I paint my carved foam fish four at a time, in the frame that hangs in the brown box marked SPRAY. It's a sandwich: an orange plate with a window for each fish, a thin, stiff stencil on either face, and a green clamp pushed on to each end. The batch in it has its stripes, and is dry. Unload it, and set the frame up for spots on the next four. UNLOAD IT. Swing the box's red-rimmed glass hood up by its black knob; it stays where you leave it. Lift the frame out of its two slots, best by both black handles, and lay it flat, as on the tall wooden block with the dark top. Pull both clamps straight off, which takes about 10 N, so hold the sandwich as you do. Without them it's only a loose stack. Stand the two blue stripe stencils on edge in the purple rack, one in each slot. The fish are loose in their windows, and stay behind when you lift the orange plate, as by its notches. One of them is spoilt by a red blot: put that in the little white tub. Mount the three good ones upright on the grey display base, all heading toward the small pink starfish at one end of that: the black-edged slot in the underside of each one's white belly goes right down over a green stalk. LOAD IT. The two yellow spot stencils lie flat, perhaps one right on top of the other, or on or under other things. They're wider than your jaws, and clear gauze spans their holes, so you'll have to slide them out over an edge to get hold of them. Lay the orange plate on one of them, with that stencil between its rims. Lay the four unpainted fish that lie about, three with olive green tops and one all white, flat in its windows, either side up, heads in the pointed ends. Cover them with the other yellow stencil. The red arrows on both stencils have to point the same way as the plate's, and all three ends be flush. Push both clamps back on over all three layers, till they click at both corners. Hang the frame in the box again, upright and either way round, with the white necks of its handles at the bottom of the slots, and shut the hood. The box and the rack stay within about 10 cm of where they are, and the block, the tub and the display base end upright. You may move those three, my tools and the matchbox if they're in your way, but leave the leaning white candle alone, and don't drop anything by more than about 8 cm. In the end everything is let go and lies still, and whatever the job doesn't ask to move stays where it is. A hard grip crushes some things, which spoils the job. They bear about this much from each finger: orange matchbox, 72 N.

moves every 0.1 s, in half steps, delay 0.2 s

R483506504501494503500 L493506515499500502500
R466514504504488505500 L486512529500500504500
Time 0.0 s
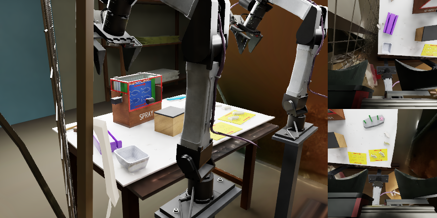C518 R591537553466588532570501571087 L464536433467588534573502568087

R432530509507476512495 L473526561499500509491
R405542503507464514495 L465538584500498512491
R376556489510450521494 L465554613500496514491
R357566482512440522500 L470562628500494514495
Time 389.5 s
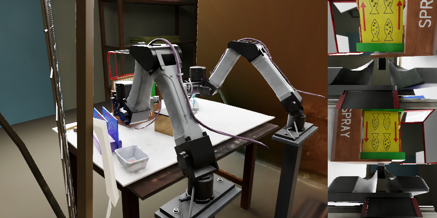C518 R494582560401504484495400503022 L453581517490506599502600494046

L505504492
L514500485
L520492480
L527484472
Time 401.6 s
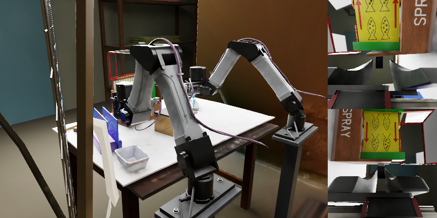C518 R494581560402504483495400502022 L453583516488509599502600491055

L495488508
L497490505
L498494503
hold
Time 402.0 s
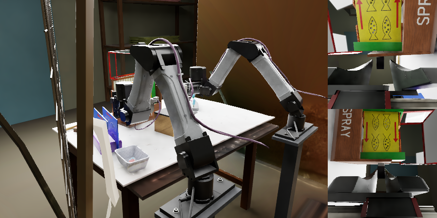C518 R494581560402504483495400502022 L453581517488508599502600492055

hold
hold
hold
hold
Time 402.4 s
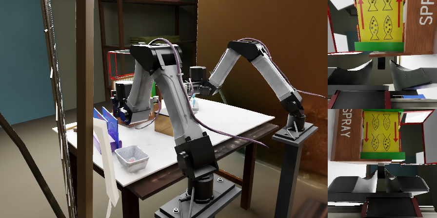C518 R494581560402504483495400502022 L452581517488507599501600493055

L500500500500500500460
L500500500500500500460
L500500500500500500473
L500498500502500501488
L500498500502500501489
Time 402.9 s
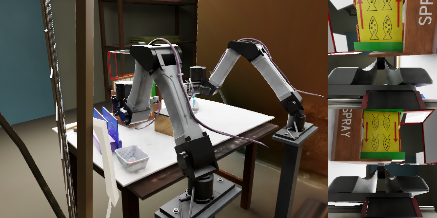C518 R494581560402504483495400503022 L452581517488508599502600492022

L500500500502500501489
R498502492500498500490 L509500504501504498490
R497500486500496500490 L517500506501506498490
R496500473498490499490 L530498512502512497490
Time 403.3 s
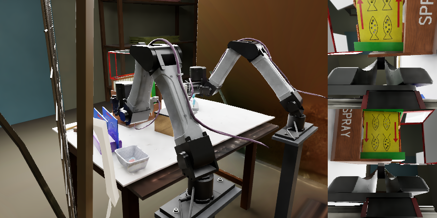C518 R494581560402504483495400502022 L452581517488507599501600493022

R493500460497486501490 L544498517504516493490
R490498446497480501490 L555498521505522492490
R485498435496476500490 L565500525505526489490
R482498429494474498490 L573498528505528489490
R482498429496474500490 L573498528504528491490
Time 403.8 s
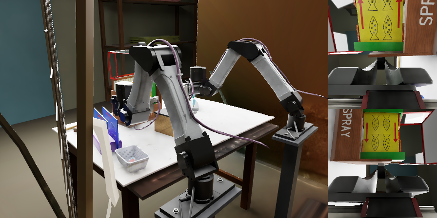C518 R494581559402504482496400502022 L452581517488506599503600494022

R482496424496474500490 L579496529504530493490
R481496419496472500490 L585496531503532495490
R480496413496470500490 L590496534504534493490
R478496409496468500490 L594496535504536493490
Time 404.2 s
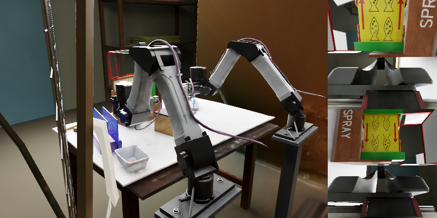C518 R494582559402504482496400503022 L453582517489505599505600495022

R479496408496468500490 L596496536503536492490
R478496402496466500490 L602496537504540491490
R476496397496464500490 L605494540504542491490
R476496397496464500490 L605496540504542491490
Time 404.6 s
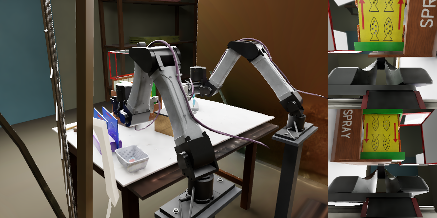C518 R494581559402504482496400503022 L453582517489505599504600496022

R475496398494464498490 L605496540504540491490
R475496398494464498490 L605496540504540491490
R476496397494464498490 L605496540502540489490
R475496398494464498490 L605496540502540489490
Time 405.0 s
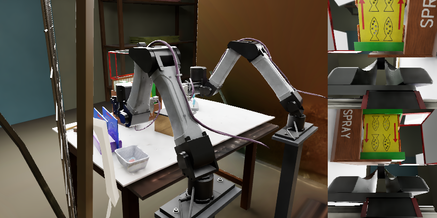C518 R494581559402504482496400503022 L452582517489504599504600496022

R475496398494464498490 L605494540504540491490
R476496397494464498490 L605494540504540491490
R476496397494464498490 L605496540502540489490
R475496398494464498490 L605496540502540489490
R476496397494464498490 L605496540502540489490
R475496398494464498490 L605494540504540491490
R480496409496468500490 L594496535504536491490
R483496420496472500490 L581496529503532492490
R485498438496478500490 L564496522502526494490
R491500451497482498490 L550496518502520494490
R490500456498484499490 L547496516500518496490
R492500464498488499490 L536496514500514496490
R494500472498490499490 L528496511501512498490
R497500479498492499490 L522498507501508498490
R498500484498494499490 L517498506501506498490
R498500489500496500490 L511500505
R498500489 L511500505
R500502493500498500490 L508500503500502500490
R503502499 L505500503
R502502504500502500490 L500500500500500500490
R502502504
R502502504
R502502504
R502502504
R502502504
R502502504
R502502504
R502502504
R502502504 L502500501500500500540
R502502504 L502500501500500500540
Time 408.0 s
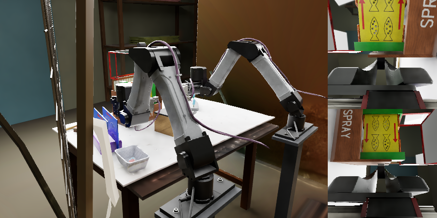C518 R494581559402503482496400503022 L452582517489504599504600497022

R502502504 L502500501500500500534
R502502504 L502500501500500500509
R502502504
R502502504
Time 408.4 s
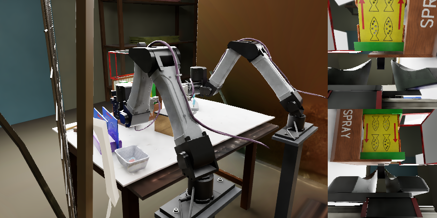C518 R494581559402503482496400503022 L452582517489504599504600497068

R502502504
R502502504
R502502504 L506498494
R502502504 L511496486
R502502504 L522496474
R502502504 L530498465
R502502504 L524490470
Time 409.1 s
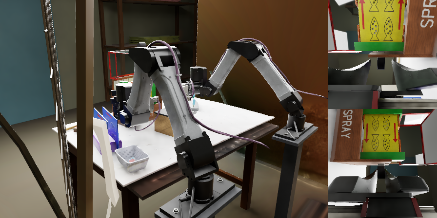C518 R494581559402503482496400503022 L453583516489504599505600496068

R502502504 L523470475
R502502504 L522460476507500504500
R502502504 L523462475507500504500
R502502504 L521468478
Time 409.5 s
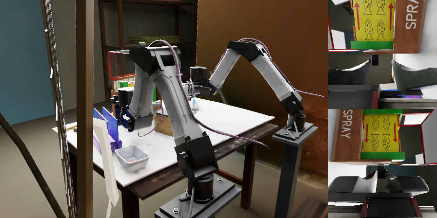C518 R494581559402503482496400503022 L456585512489506599506600494068

R502502504 L518472483
R502502504 L518470483
R502502504 L519468481
R502502504 L521468478
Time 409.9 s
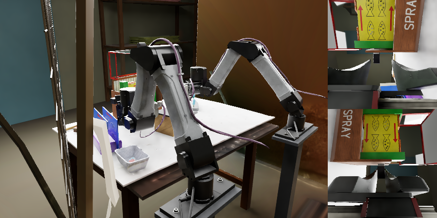C518 R494581559402503482496400503022 L457585510489506599506600495068

R502502504 L518468483
R502502504 L513470487
R502502504 L511470490
R502502504 L511472490
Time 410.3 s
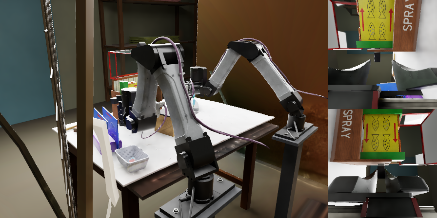C518 R494581559402503482496400503022 L459585509489506599505600495068

R502502504 L511472490
R502502504 L510472492
R502502504 L508474495
R502502504 L504486498
R502502504 L502498497
